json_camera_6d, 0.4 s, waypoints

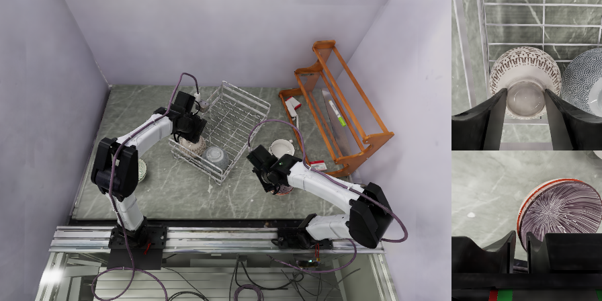R 166 131 949, -1 14 99, 88 -46 8, 15. L -135 -58 1013, 26 5 96, 84 48 -25, 48. Camera 957, 4 -52 -86
{"right": {"position": [0.166, 0.131, 0.949], "rotation": [-0.468, -0.875, 0.122, 0.884, -0.462, 0.076], "gripper": 0.015}, "left": {"position": [-0.135, -0.058, 1.013], "rotation": [0.473, -0.877, -0.081, 0.842, 0.477, -0.252], "gripper": 0.048}}

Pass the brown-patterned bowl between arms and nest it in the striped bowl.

{"right": {"position": [0.162, 0.086, 0.893], "rotation": [-0.398, -0.913, 0.089, 0.910, -0.381, 0.166], "gripper": 0.021}, "left": {"position": [-0.127, -0.091, 0.966], "rotation": [0.442, -0.873, -0.207, 0.844, 0.483, -0.232], "gripper": 0.003}}
